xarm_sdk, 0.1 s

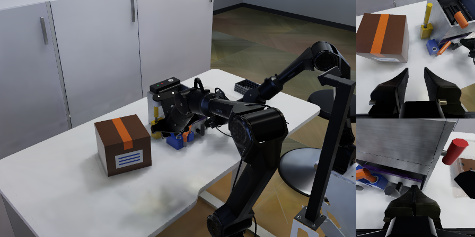R 402 -69 42, 73 20 -65, 25 -97 -1, 0. L 327 189 151, 56 -17 -81, -29 -96 0, 34. Camera -366 801 762, 63 -58 -52, -68 -73 0
right.set_servo_cartesian([401.7, -69.2, 41.6, -178.8, -49.2, 13.6])
right.set_gripper_position(0)
left.set_servo_cartesian([326.5, 188.5, 151.3, 179.9, -35.6, -16.6])
left.set_gripper_position(290)

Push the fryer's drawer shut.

right.set_servo_cartesian([409.8, -68.9, 44.8, -180.0, -50.1, 15.1])
left.set_gripper_position(295)
